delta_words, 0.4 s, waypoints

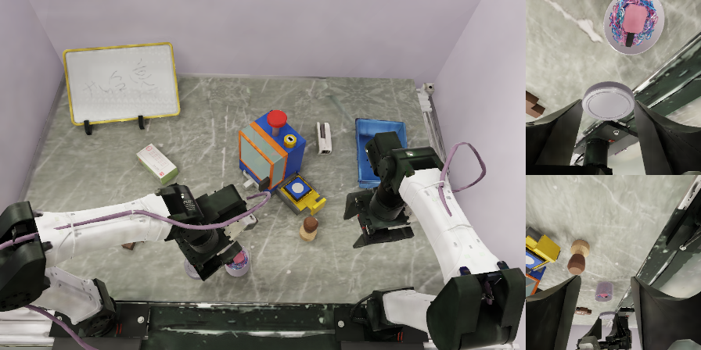R 233 791 343, 2 100 -2, 20 -2 -98, 63. L -103 849 291, 15 98 10, 61 -1 -79, 64. Camera 938, 3 86 52, 100 -4 0

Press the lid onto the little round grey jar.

R right 0 tipaway 0 open 1 L right 26 up 10 near 1 ccw 3 tipleft 1 close 14
